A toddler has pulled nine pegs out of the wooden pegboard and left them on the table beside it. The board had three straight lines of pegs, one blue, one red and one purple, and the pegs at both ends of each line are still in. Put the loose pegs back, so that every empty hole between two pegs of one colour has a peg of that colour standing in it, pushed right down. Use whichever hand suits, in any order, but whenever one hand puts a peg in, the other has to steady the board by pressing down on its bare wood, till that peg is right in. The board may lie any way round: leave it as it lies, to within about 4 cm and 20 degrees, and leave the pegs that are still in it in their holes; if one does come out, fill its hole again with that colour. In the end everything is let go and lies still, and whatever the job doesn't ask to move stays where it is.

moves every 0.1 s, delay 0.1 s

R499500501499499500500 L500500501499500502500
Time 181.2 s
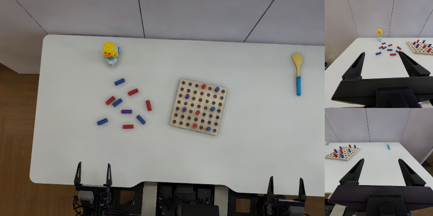C582 R606793232506500600600502494097 L440792244504498600600498496096

R497498502 L500500502499500503500
R492497508495494498500 L501501510495501513500
R488497514492491497500 L501501516491502522500
R479499527486484496460 L505506527485505533460
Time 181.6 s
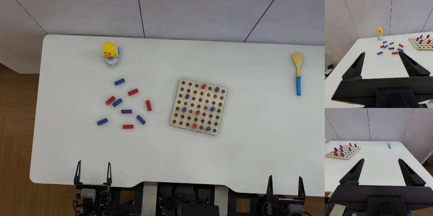C582 R605793234502505600600500498097 L440793246505503600599512495096

R473498535484480495460 L509508535481509542460
R460502543482477494460 L515514542479512546460
R453502547483477494460 L521517544479514547468
R436504546482472493460 L533522543480520548481
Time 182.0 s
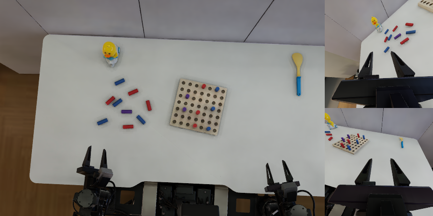C582 R597793245484522596598495517052 L441794257506525597579558480051

R436505547482474492465 L538524542481522548493
R435509542484475493481 L541526539482524548500
R440514539485478494500 L545526537483526547500
R449521533487480495500 L548527532484527545500
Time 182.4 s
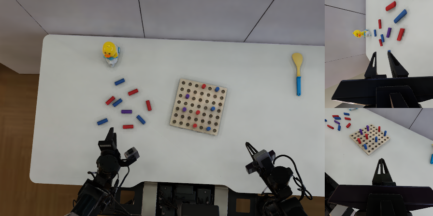C582 R570796263454548575583494555000 L456801274506554584506584445032

R457522531489483496500 L550526530485529544500
R467523523491487496500 L545523528486530542500
R473520518493489497500 L539521528488529540500
R481515511496492498500 L531518525490526534500
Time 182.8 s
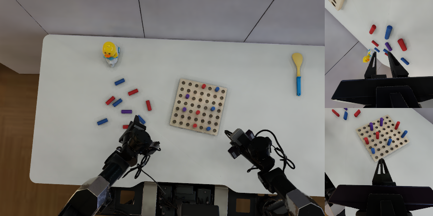C582 R557804273445561557571498570000 L472808285501570571443559443032

R486508509498495499500 L527516522490524529500
R490503504499496500500 L520512518492518523500
R492500503500497501500 L516508515494514518500
R495499501 L511506509496510512500
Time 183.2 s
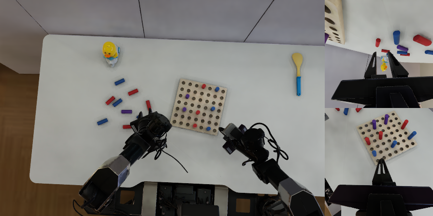C582 R552808276443565550566500575000 L483813293492578563409520464032

R496499501 L508504507498507508500
R496498500 L503502503499503504500
R496498501 L501500502
R496498501
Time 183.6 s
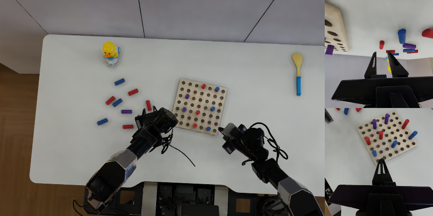C582 R552809276442565550565500576000 L486815296489579560404506474032

R497498501
R498499500
hold
hold
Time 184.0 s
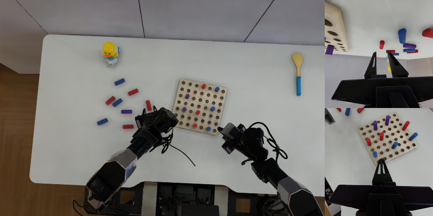C582 R551808276441564549565500576000 L486815296489579560404506474032

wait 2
L500501500
L500502500499500501500
L499506501498500502500
L499510502497500503500
L499515502496500504500
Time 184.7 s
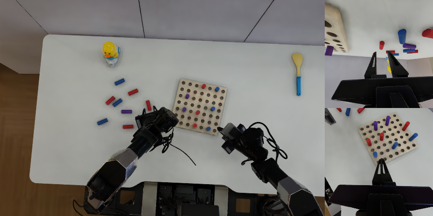C582 R551808276441564549565500576000 L486816296488580559404505474032

L500517501496500504500
L499516501497500503500
L499515501
L499510501
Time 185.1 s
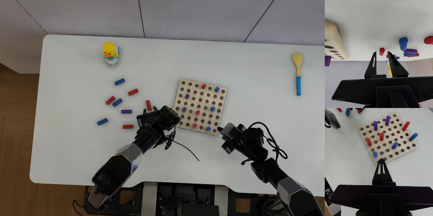C582 R551808276441564549565500576000 L486821296485582556403500474032

L499507500
L499503500499500500468
L500501500499500500468
L500501500500500500482
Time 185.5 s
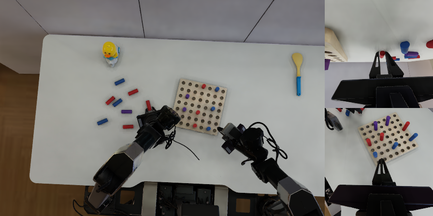C582 R551808276441564549565500576000 L486823296485582556403500474015

L499501500500500500490
L500501500499500500490
L500501500499500500490
L501498500499499499490
R500501501 L502495499499498497490
R500503502 L513482498497494487490
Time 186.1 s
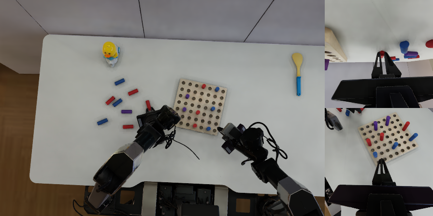C582 R551808276441564549565500576000 L486822296484582555404499474012

R500506502 L522469497494489479490
R501510503 L535456496490483468490
R501514503 L543452495486478461490
R502517502 L547458493481476460490
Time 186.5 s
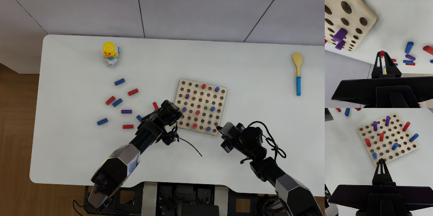C582 R550810277441563550564500577000 L496813294505591541416526452012

R502518502 L548467492476476460490
R502517501 L547483492472477464490
R503516501 L543494492470479469490
R503513500 L538504492471484475490
